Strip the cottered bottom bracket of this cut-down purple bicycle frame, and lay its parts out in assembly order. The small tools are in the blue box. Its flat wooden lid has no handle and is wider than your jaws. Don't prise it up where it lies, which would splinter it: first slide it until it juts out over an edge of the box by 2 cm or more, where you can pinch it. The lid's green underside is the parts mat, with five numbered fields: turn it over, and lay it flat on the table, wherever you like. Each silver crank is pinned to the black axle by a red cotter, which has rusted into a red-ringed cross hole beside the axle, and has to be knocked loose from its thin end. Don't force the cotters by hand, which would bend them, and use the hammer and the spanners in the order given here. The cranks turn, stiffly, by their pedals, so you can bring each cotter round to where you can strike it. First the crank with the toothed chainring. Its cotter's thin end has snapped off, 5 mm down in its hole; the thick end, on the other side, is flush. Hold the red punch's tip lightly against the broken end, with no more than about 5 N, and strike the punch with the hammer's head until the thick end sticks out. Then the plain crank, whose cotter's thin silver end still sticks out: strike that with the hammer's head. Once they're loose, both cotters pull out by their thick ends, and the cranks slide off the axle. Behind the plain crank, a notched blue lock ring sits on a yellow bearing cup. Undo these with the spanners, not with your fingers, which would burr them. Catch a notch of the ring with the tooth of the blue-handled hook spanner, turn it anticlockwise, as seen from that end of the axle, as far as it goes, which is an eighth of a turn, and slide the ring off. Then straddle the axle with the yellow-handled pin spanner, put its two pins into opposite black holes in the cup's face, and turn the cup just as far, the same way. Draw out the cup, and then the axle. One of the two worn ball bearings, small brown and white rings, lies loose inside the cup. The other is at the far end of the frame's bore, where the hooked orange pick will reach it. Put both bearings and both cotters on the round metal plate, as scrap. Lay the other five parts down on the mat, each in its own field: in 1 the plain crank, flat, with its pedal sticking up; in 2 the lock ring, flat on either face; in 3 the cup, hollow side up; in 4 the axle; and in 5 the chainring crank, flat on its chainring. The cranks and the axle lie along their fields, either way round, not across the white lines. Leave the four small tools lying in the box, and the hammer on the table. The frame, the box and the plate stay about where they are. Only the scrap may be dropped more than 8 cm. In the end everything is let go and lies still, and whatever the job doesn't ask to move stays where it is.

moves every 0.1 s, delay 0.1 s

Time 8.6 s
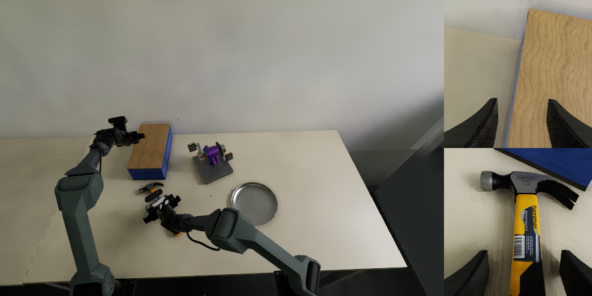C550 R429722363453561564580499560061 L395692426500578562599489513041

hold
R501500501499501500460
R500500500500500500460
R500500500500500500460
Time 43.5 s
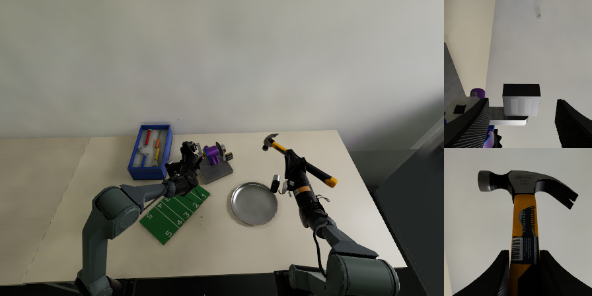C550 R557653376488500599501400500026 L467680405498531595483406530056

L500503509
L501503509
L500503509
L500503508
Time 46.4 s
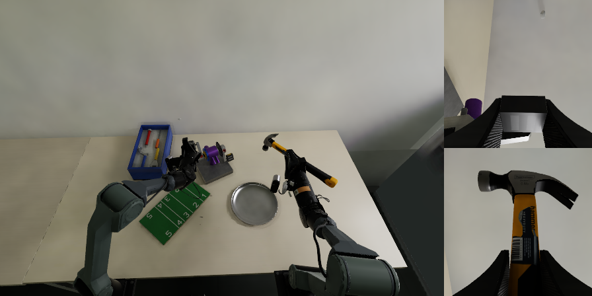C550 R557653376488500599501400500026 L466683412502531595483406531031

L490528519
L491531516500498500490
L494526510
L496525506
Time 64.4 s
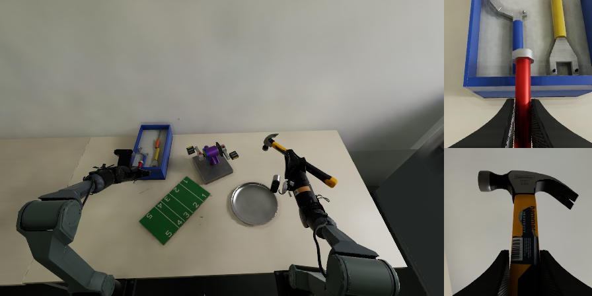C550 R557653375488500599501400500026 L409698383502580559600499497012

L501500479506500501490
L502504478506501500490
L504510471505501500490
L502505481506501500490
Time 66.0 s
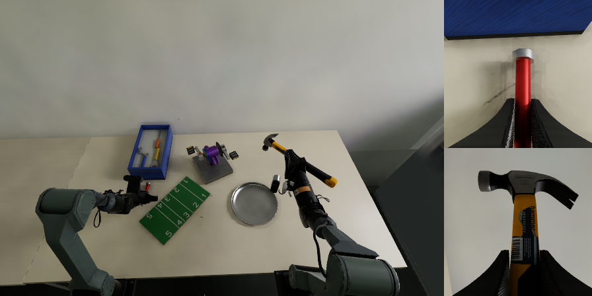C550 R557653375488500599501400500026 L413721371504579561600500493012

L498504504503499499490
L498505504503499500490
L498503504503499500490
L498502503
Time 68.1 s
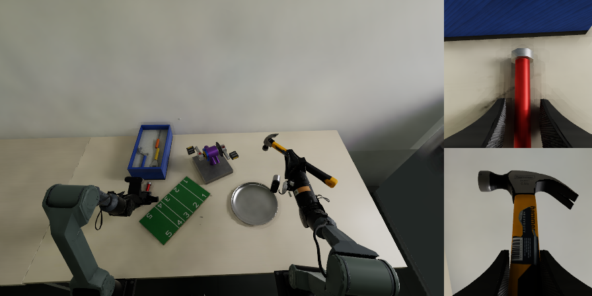C550 R557653375488500599501400500026 L414723373504577564600500493028

L501492503486500501500
L501492505481500501500
L502493506480500501500
L502493507481500502500
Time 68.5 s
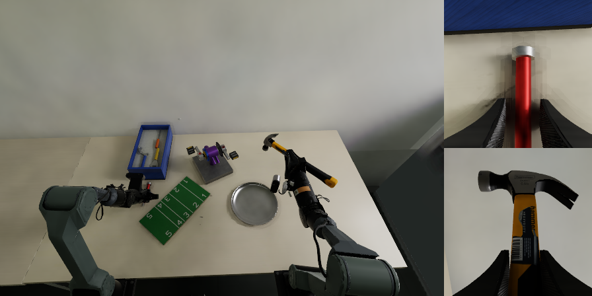C550 R557653375488500599501400500026 L413723372504586550600500493028

L502493508481501502500
L503497508483500501500
L503500507484500501500
L503500506490500500500
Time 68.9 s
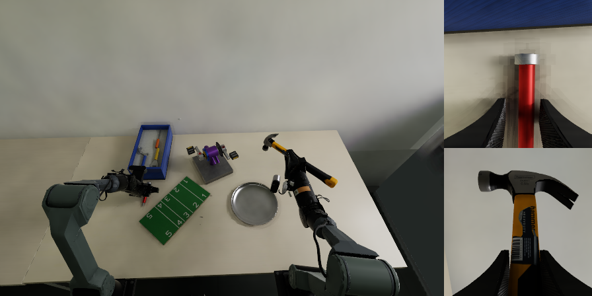C550 R557653375488500599501400500026 L413723374502596528600500494028

L503497506496500500500
L503496505
L503496505
L503497505
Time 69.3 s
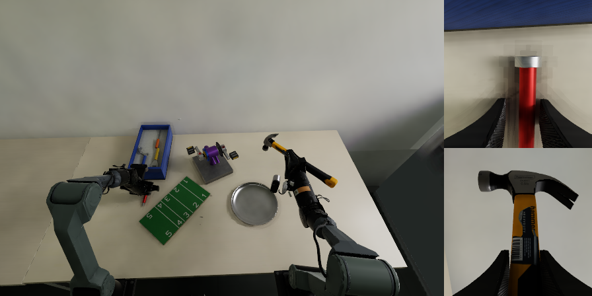C550 R557653375488500599501400500026 L413723374501597524600500494028

L503496505
L503497505
L502497504
L502497503
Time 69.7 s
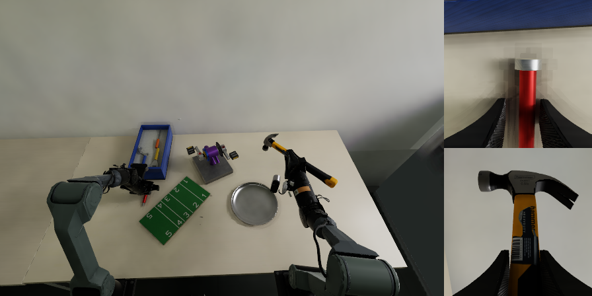C550 R557653375488500599501400500026 L413723374501597524600500494028

L502498501
L502499501
hold
hold
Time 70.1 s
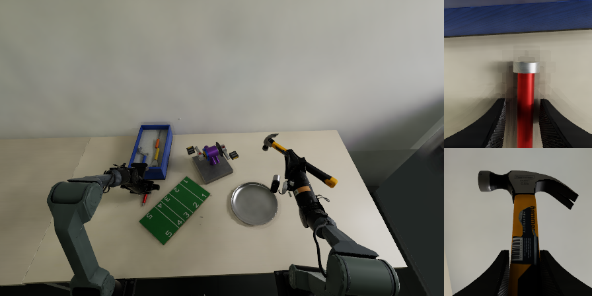C550 R557653375488500599501400500026 L413723375501597524600500494028

hold
L500499500500500500472
L500499500500500500472
L500499500500500500487
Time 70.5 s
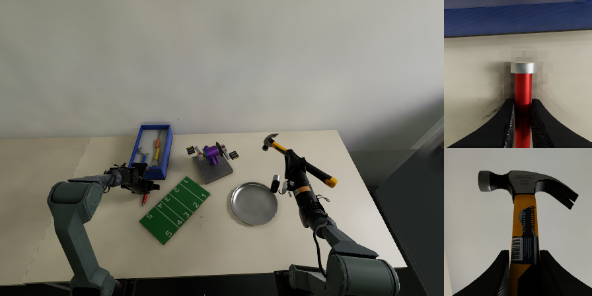C550 R557653375488500599501400500026 L413723375502597524600500494012

L500499500500500500489
L500499501500500500489
L500499501500500500489
hold
hold
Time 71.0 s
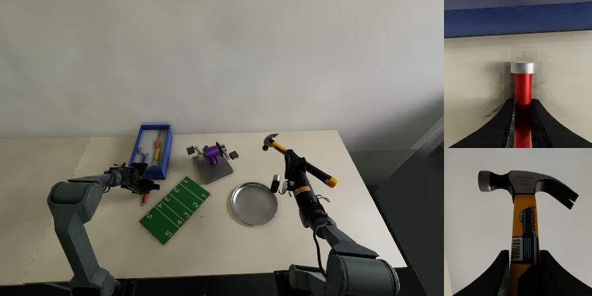C550 R557653375488500599501400500026 L413723375502597524600500494012

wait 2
R494495509496494503490 L500485500
R488489517493489507490 L500470499
R489490516494490507490 L500472500
R488491517494490507490 L511470502508502498490
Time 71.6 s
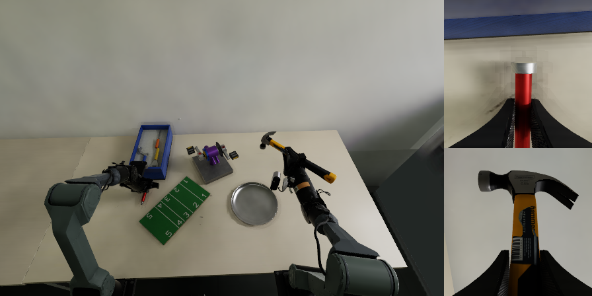C550 R555651378481503598505400504026 L413718375501597523600500494012

R489495519492489508490 L522471503515504496490
R492497517492491507490 L522476503515504496490
R491499517492490508490 L525475504517505496490
R490501519492489508490 L527472504518505495490
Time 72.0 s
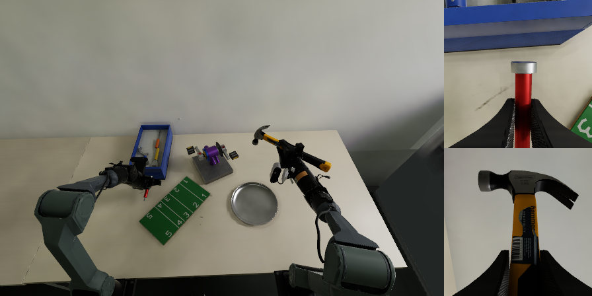C550 R550649384467508594513402513026 L420709376506593536600497491012

R493501517493492508490 L523475503516505496490
R491503517494491509490 L524472505517505496490
R490505519494490509490 L526470506519505496490
R492504517494491508490 L523473506517505496490
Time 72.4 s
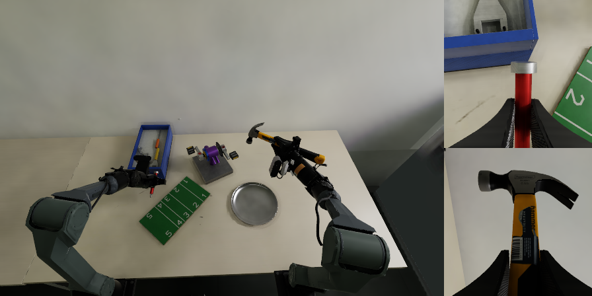C550 R545652390455513588519405524026 L429701377513585551599495484012

R492508517494491508490 L526472508517505496490
R492511518494491509490 L528471510518506496490
R493511518494492508490 L527472509517505496490
R493515518493492508490 L529472511518505496490
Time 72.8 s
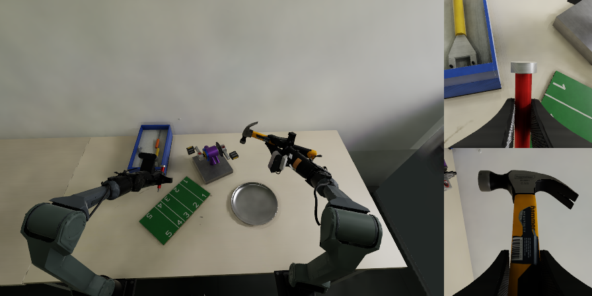C550 R541655394444515581523408533026 L437695380519576562597494478012

R493518519493491509490 L531472513518505495490
R494517518494492509490 L529474513517504495490
R493521518494492508490 L530475515518504495490
R492523519494491508490 L532476516518504495490
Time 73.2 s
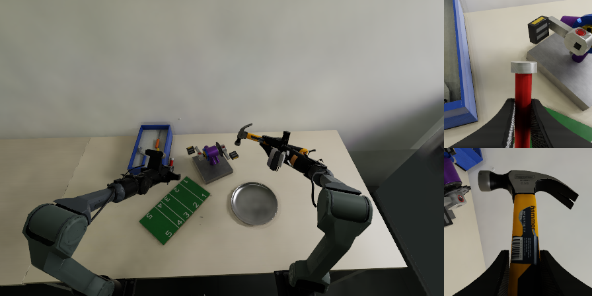C550 R537664400432516571527415545026 L448686384527562574595493471012

R492523518494492508490 L532477517518503496490
R495513512496495506490 L534476519518503495490
R499504507498499503490 L534475521519502495490
R502496504 L533476520519502494490
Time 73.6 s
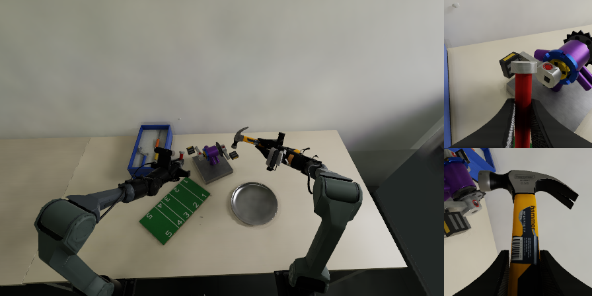C550 R535671403425516565528419552026 L458681389532549581594494466012

R502493503 L533477521519501494490
R502493503501502501490 L533477522519501494490
R503494503 L533476522519501495490
R503495503 L533476523519500495490
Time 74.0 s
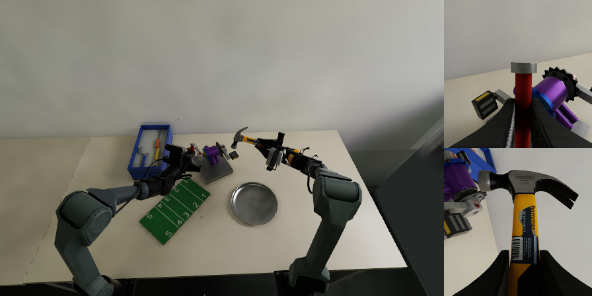C550 R535671404425516564528420553026 L470676396537532587593495463012

R502495503 L533477524519500495490
R502496502 L534477524519500494490
R502497502 L522483516514499496490
R501498501 L522483516514499496490
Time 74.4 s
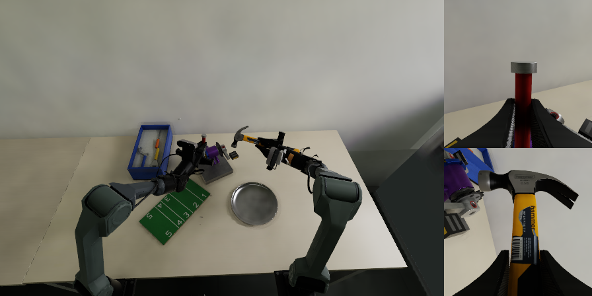C550 R535670404425515565528419552026 L482671404539515591592497461012

R501500501 L525483519515499495490
L531481522518499494490
L531483519518499494490
L528485516517499495490
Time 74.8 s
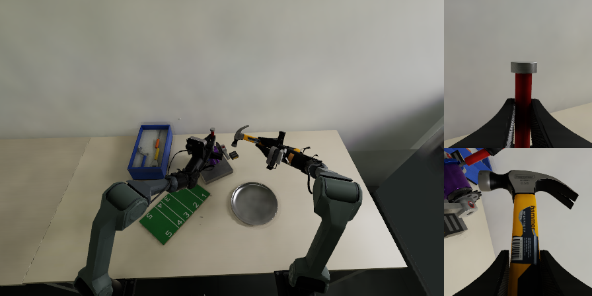C550 R535670404426515565529419551026 L493668412539498592592498461012

L523487512515499495490
L518488510513499496490
L513489507511499497490
L507494504508499498490
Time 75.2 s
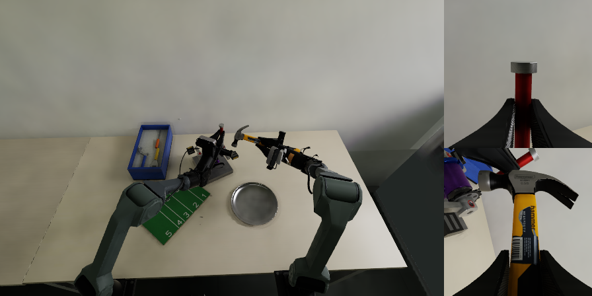C550 R535670404426515565529419551026 L500667416539485591592499460012

L502498501505499499490
L500501500504499499490
L499502499504499499490
L499502499504499499490
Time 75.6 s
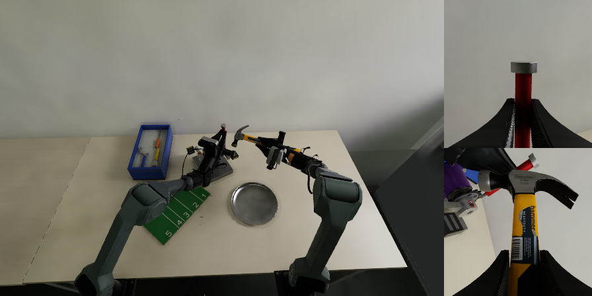C550 R535670404426515565529419551026 L501669417539484591592500460012

L499502499504500499490
L499500499504500499490
L499497499503500499490
L499494499504500499490
